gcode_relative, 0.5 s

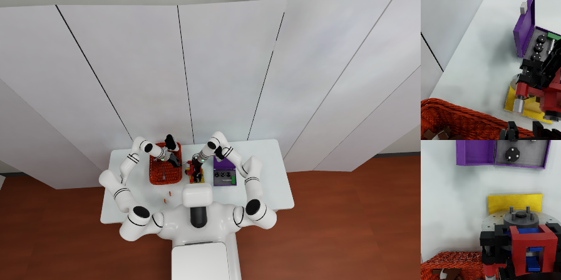R 345 30 180, -3 38 -92, -100 -9 0, 54. L 390 121 182, 10 -39 -91, -94 -35 5, 28. Camera -178 -34 1420, 50 -3 -87, -7 -100 0

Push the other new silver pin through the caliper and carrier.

T1 G91 G1 X0.0 Y0.0 Z0.0 A0.0 B0.0 C0.0 S13.4
T2 G91 G1 X-30.4 Y66.2 Z-58.8 A7.6 B2.0 C46.6 S27.6
